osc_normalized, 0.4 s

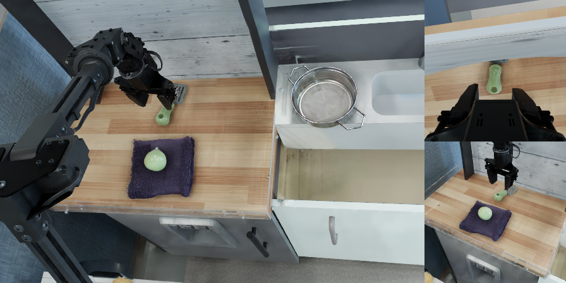R 363 40 60, 0 1 -100, -15 -99 -1, 43. Camera -2 -274 686, 40 29 -87, 11 -96 -27

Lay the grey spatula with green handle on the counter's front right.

[-0.001, -0.001, -0.070, -0.005, 0.002, -0.153, -0.51]
